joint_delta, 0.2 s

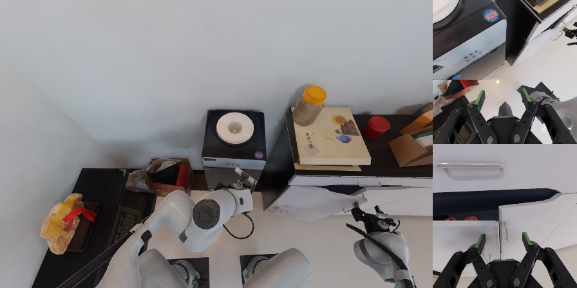R joints 28 -80 -108 -132 16 176 -113, 279 -767 266, 91 -27 -31, -26 -96 6, 86. L joints -48 -50 2 -157 7 136 -8, 290 -88 528, 37 -31 -88, -65 -76 0, 86. Camera 75 -20 1305, 51 1 -86, -4 -100 -4

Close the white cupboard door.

R552425515520510570503500
